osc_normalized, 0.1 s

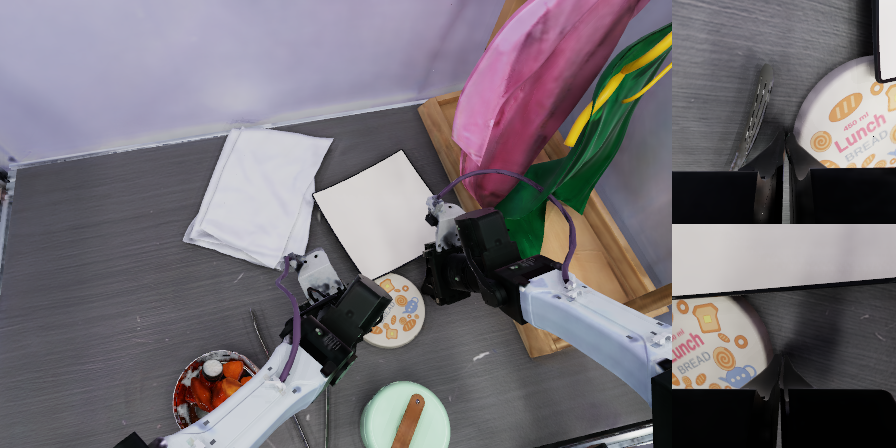R 337 -212 20, 44 31 -84, 18 -95 -26, 0. L 311 -53 17, 52 -13 -84, 17 -95 25, 0. Camera 147 2 769, 42 -10 -90, -22 -98 0

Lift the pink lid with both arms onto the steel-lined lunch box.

[-0.002, 0.013, -0.002, 0.015, 0.008, 0.007, 1.00, 0.010, -0.021, 0.006, -0.023, -0.007, 0.001, 1.00]
